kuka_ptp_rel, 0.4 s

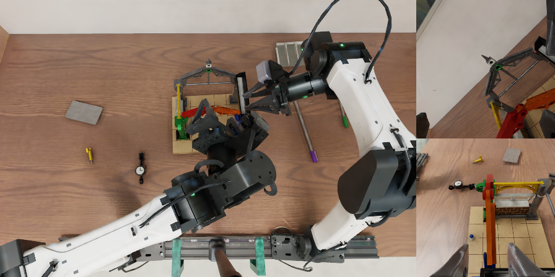R joints 7 110 98 -80 -63 -88, 349 -72 239, -7 89 -45, 100 6 -5, 29. L joints -67 77 63 -19 -63 18, 285 8 303, 97 5 -24, -15 -67 -73, 87. Camera 62 32 784, 33 -1 -94, 0 -100 0

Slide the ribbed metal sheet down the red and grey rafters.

R: PTP_REL {A1 0.00, A2 0.08, A3 0.15, A4 0.11, A5 0.00, A6 0.16}
R: GRIP(29.3)
L: PTP_REL {A1 4.20, A2 -0.12, A3 8.76, A4 -12.79, A5 3.56, A6 -11.01}
L: GRIP(86.7)
